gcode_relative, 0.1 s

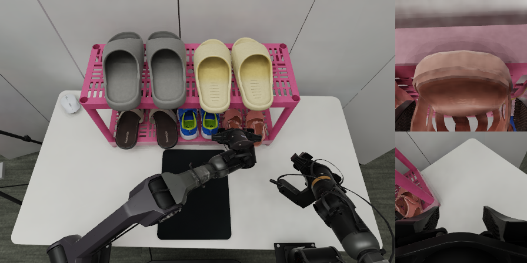R 254 -352 176, 68 -24 -69, -54 -81 -24, 71. L 413 -141 80, 70 -1 -71, 2 100 0, 70. Camera 2 -3 866, 46 -1 -89, 0 -100 1

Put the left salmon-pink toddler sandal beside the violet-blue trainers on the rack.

T1 G91 G1 X0.0 Y0.0 Z0.0 A0.0 B0.0 C0.0 S72.4
T2 G91 G1 X-1.3 Y-0.3 Z1.6 A0.0 B0.0 C0.0 S71.6
